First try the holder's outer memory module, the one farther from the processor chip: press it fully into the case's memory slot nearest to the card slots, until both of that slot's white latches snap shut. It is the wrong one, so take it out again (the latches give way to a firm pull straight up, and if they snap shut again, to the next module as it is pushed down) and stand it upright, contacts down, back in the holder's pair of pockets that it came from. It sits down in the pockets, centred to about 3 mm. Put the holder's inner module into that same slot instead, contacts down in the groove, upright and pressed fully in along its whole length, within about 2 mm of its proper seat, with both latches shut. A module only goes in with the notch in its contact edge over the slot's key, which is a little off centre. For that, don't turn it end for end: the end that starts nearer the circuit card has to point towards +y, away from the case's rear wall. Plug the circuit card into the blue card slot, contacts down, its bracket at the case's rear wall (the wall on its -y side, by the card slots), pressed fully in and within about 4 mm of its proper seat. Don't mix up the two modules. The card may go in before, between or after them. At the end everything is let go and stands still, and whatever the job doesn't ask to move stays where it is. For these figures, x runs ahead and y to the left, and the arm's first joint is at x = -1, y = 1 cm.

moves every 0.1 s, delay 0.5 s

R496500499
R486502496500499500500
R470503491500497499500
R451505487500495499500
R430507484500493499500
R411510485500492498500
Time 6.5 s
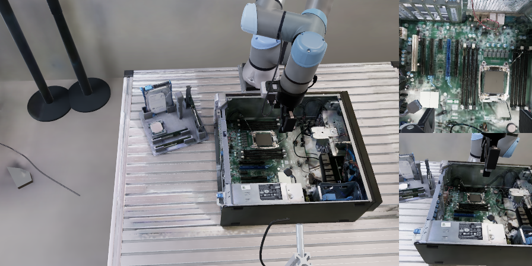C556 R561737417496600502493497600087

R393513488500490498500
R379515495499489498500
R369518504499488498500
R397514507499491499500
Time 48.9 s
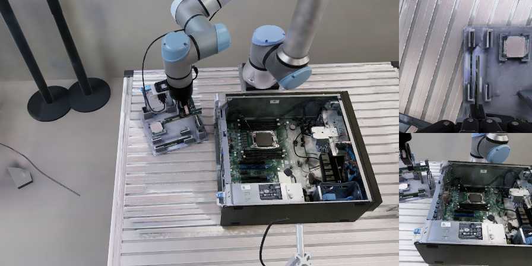C556 R488749432501600500466500594002

R502497500
R501498500
hold
hold
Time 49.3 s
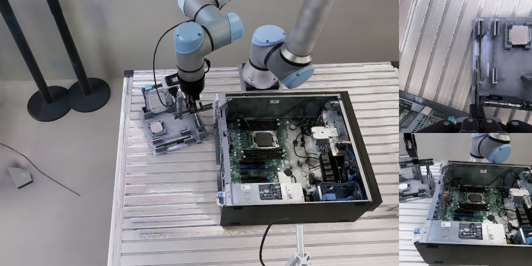C556 R494741431501600500466500594002

hold
hold
hold
R502501498
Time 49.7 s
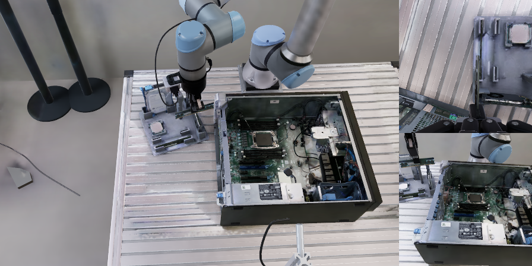C556 R495740431501600500466500594002

R510501493500502500498
R523501486500504500498
R538502477500506500498
R555502470500509500498
R570503466500511500498
R582503464500513500498
R592503465500514500498
R598503469500514500498
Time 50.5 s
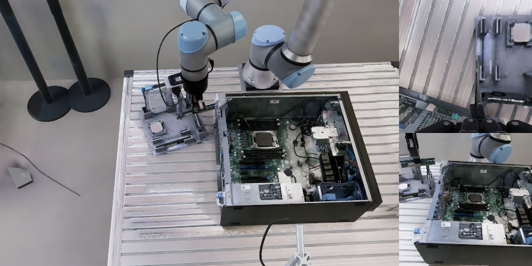C556 R498740428501600500467500595002

R600503475500514500498
R598504481500514500498
R593504487500513500498
R583503492500512500498
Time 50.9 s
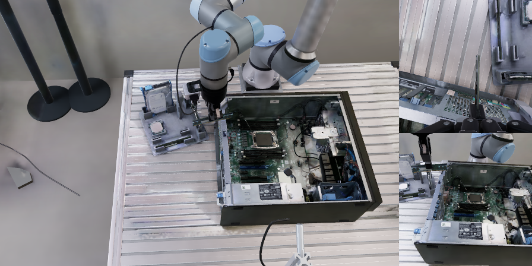C556 R515741420500600500476500597002

R569503497500510500498
R551502499500507500498
R533502501500505500498
R519502501
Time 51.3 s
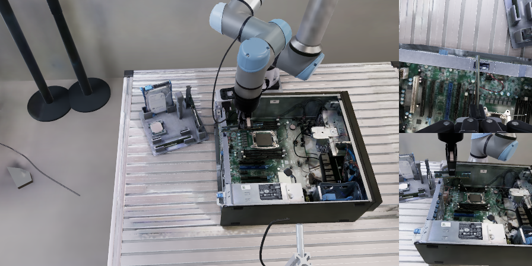C556 R538741414500600500488500599002

R510501501
R505501501
R503501501
R502501501
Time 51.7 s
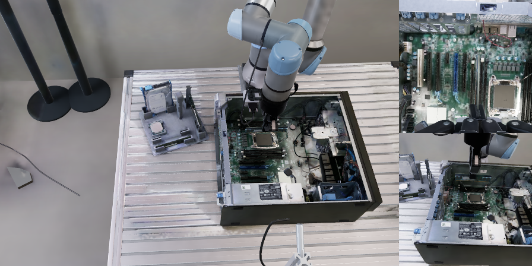C556 R554742413500600500496500600002

hold
hold
hold
hold
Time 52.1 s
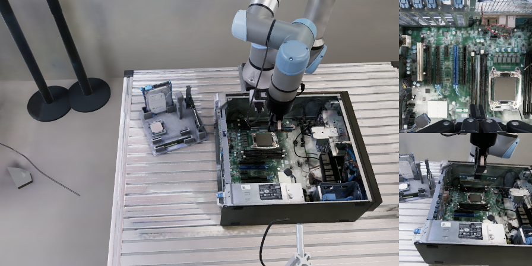C556 R556742413500600500497500600002

hold
R499509498
R497531494
R496561491
R497589493
R499606498
R502606505
R504587508
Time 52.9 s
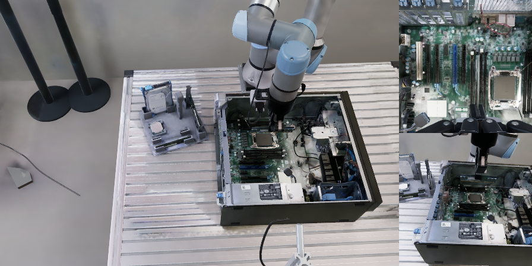C556 R557743413500600500497500600002

R504560508
R503536506
R502519504
R501509502
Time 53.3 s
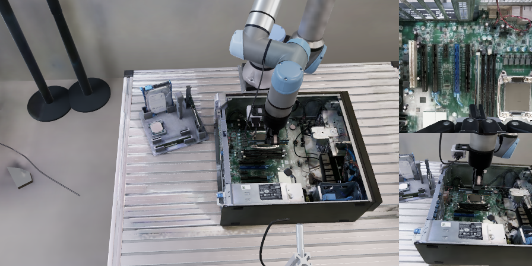C556 R556764411500600500497500600002

R500504501
hold
hold
hold
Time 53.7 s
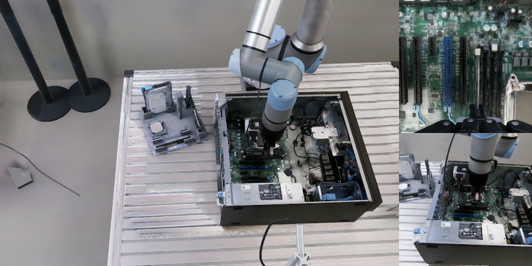C556 R557778413500600500497500600002

hold
hold
R500500500
R499501501
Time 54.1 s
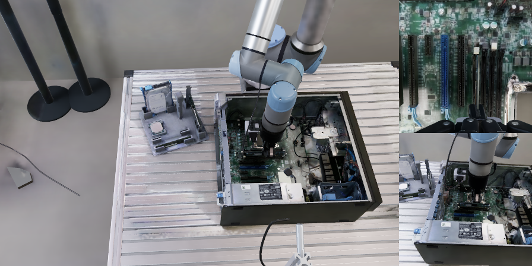C556 R557780413500600500497500600002

hold
R499502500
R500503500
R500504500
R500504500
R500504501
R500504501
R501504501
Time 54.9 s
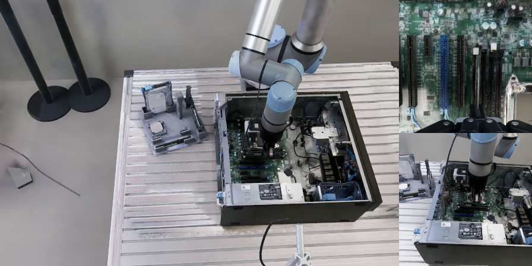C556 R557780413500600500497500600002

R501504500
R501503500
R500503500
R500503500
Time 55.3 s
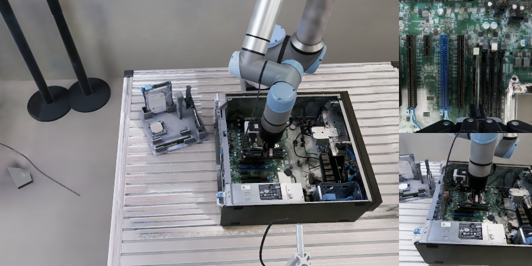C556 R557781414500600500497500600002

R500503501
R501503501
R501504501
R501504501
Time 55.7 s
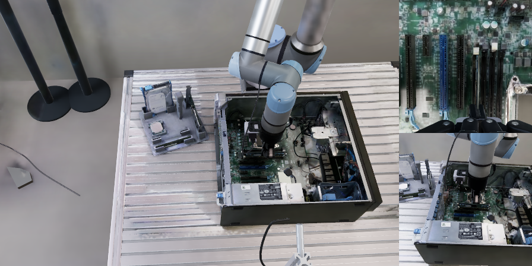C556 R557781413500600500497500600002

R501504501
R501504501
R501504501
R500504501
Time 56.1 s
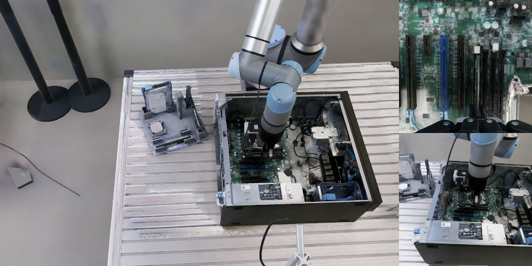C556 R556782413500600500497500600002

R500503501
R500502501
R500502501
R500501500
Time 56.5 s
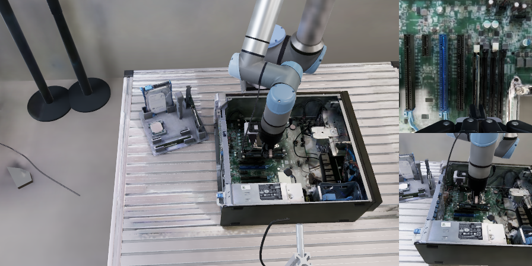C556 R557782413500600500497500600002

R501501500
R501502501
R501502501
R500503501
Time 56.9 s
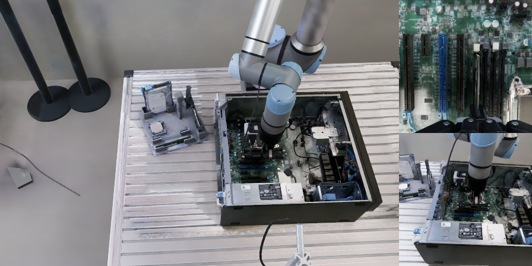C556 R557783413500600499497501600002

R500500500
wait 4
R500500501
hold
R500501501
hold
R500502501
R500502501
R500502500
R500502500
R500502500
R501502500
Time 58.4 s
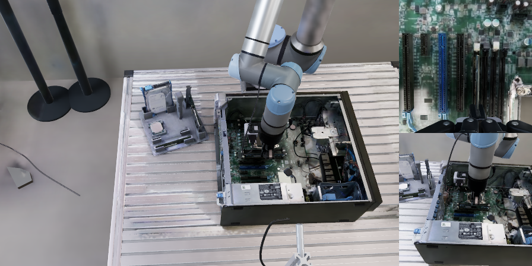C556 R557783413500600499497501600002

R501502501
R501502501
R501503501
R501502501
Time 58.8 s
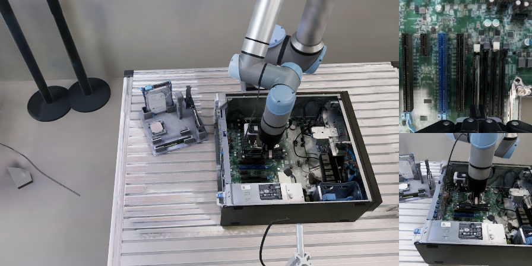C556 R557784413500600500497500600002

R500500500
hold
R500499500
hold
hold
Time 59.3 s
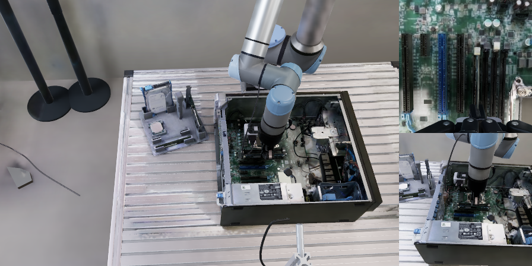C556 R557784413500600499497501600002

R500499500500500500514
R500499500500500500513
R500499500500500500513
R500499500500500500513
R500499500500500500510
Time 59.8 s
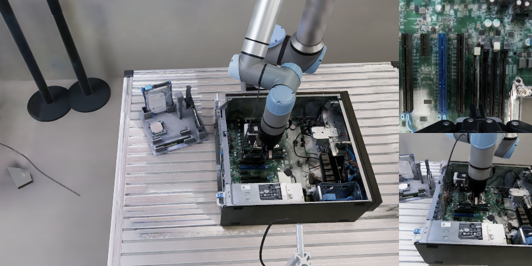C556 R557784413500600500497500600002

hold
hold
hold
hold
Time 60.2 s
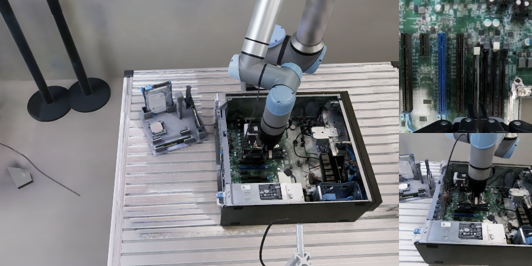C556 R557784414500600500497500600016

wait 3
R500496500
R500492500
R500483500500500500513
R500474500500500500513
R500460500500500500513
R500448500500500500513
R494435502500500500508
R487425505
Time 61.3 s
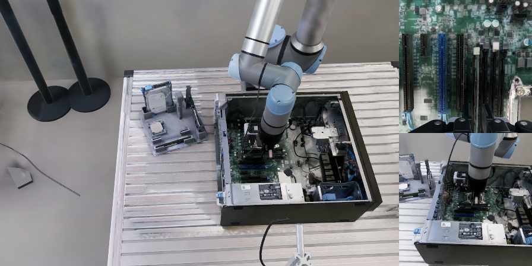C556 R557782414500600500497500600015

R471426510
R457429514
R443436519
R434443521
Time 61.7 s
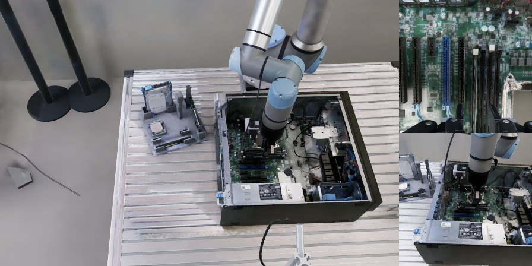C556 R556772413500600500497500600029

R428447523
R444461519
R443462519
R441462520
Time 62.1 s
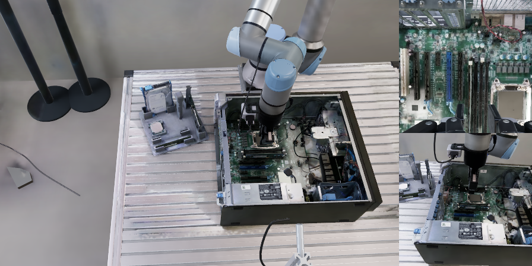C556 R549755415500600500497500600029

R435459521
R429456523
R426454523
R443465518
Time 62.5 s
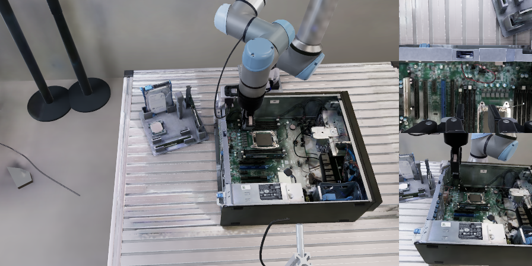C556 R533743420500600500497500600029

R461476513
R478487508
R489494504
R495498502
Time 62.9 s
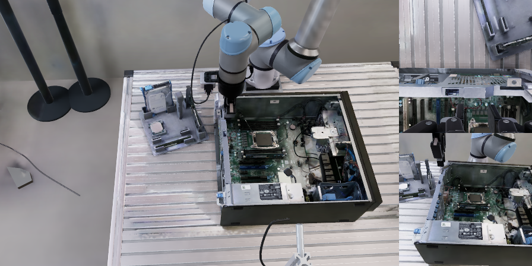C556 R517733425500600499497500600029

R498499501
hold
hold
hold
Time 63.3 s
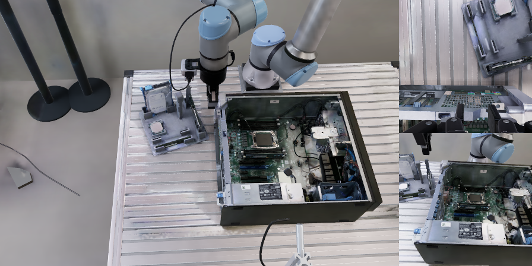C556 R508727428500600499497501600029

hold
R499503501500502500500
R496508504500507500500
R491516509500515500500
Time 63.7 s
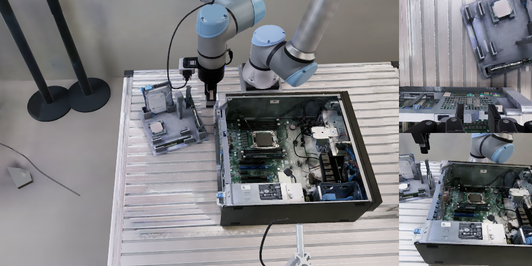C556 R507727428500600500497500600029

R486526516500525500500
R481536523500534500500
R478544530500543500500
R476550535500549500500
R477554540500554500500
R479556543500557500500
R482556545500558500500
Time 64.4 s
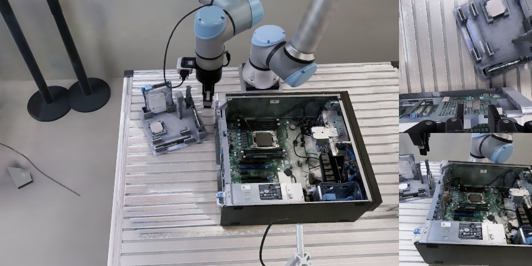C556 R505731430500600500511500599029

R486554544500556500500
R490550542500553500500
R494544538500547501500
R496537531500539501500
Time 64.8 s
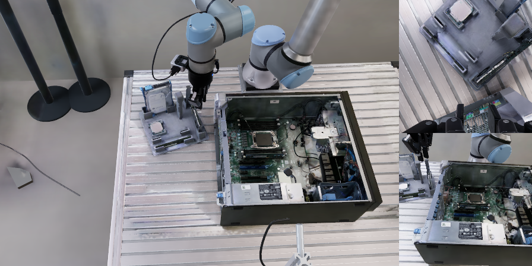C556 R499743439500600500550500586029

R498527523500529501500
R499518515500519500500
R500510509500511500500
R500505505500506500500
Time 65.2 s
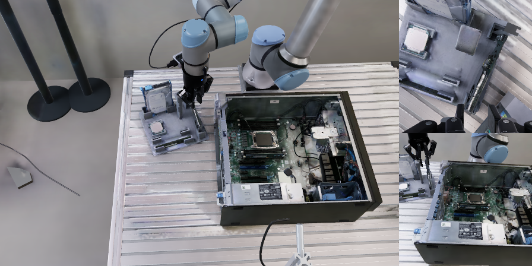C556 R495756449500600500584500555029

R501503502
R501502501
hold
hold
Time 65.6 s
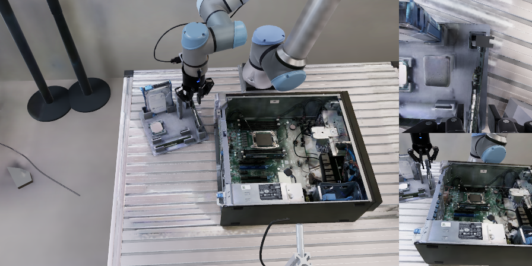C556 R495762454500600500594500535029

hold
hold
hold
hold
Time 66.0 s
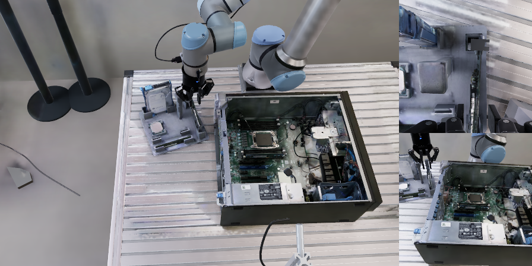C556 R495763455500600500595500532029

R499504500
R499509500499500499500
R499515500
R499520500498500498500
R499518499
R499520499
R500521499498500498500
R500517500
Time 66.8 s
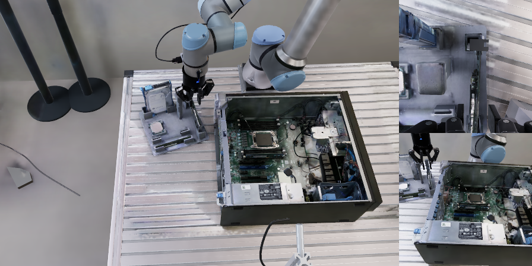C556 R495764455500600500595500532029

R500517500
R500517500
R500517500
R500517499
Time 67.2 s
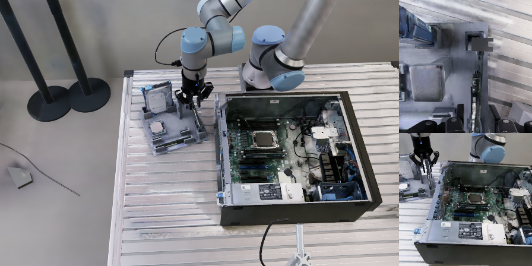C556 R494768455501600498595500532029

R500516499
R500515499
R501514500
R501513500
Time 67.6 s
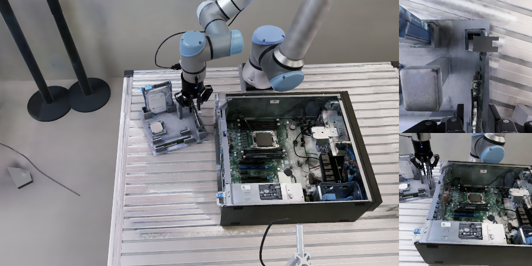C556 R494772455502600498595499532029

R501511500
R500510500
R500507499
R500506499
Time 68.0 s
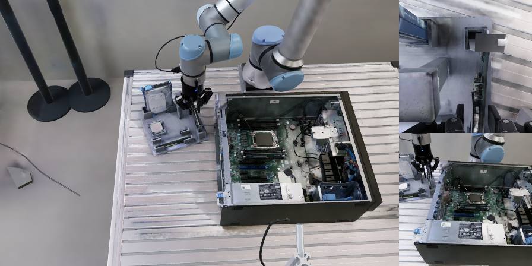C556 R494776455502600497595499532029

R500504499500500500494
R500502499500500500494
R501501500500500500494
R501501500
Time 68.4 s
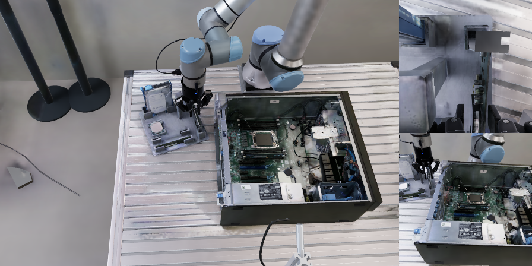C556 R494779455502600497595499532029

hold
hold
hold
hold
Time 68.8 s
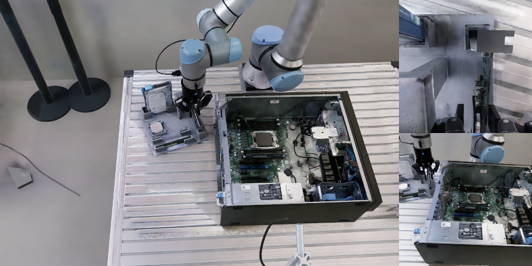C556 R494779455502600497595499532027

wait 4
R500500500500500500477
R500500500500500500477
R500500500500500500477
hold
R500500500500500500484
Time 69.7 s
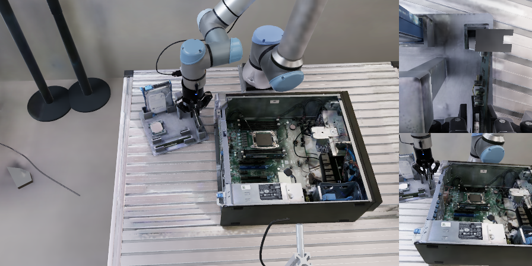C556 R495780455502600497595499532023

R500500500500500500486
R500500500500500500486
R500500500500500500486
hold
